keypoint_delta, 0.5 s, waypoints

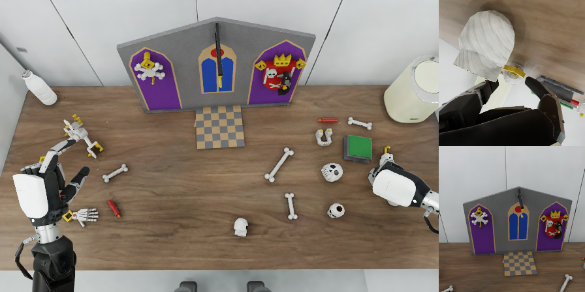R 490 814 287, 39 47 79, -89 40 20, 40, tips -10 124 180, -7 185 173, -12 129 110, -34 125 105, -51 127 109. L -318 618 247, 58 32 75, -9 -89 45, 69, tips 58 110 171, 54 201 164, 41 131 105, 62 128 97, 78 128 96. Camera 849, 0 91 41, 100 0 0

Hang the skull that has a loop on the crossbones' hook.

R508511520507499498494504501i500499500m500500500 L500500500500494503501506497t500500500i500500500
